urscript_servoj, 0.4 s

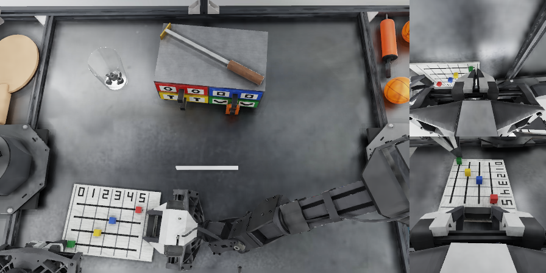R joints 19 37 11 -127 26 141, -126 124 19, 7 86 -50, 100 -8 1, 43. L joints -57 1 43 13 61 32, -167 305 26, 32 -2 -95, 10 99 2, 0. Camera -127 -1 688, 29 1 -96, 0 -100 -1
servoj([0.3353, 0.6472, 0.2001, -2.2133, 0.4557, 2.4674]) # right
rq_move(118) # right
servoj([-0.9861, 0.0258, 0.7532, 0.2182, 1.0623, 0.5617]) # left
rq_move(255) # left

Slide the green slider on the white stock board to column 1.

rq_move(255) # right
servoj([-0.9313, 0.0516, 0.7149, 0.2373, 1.0608, 0.6055]) # left
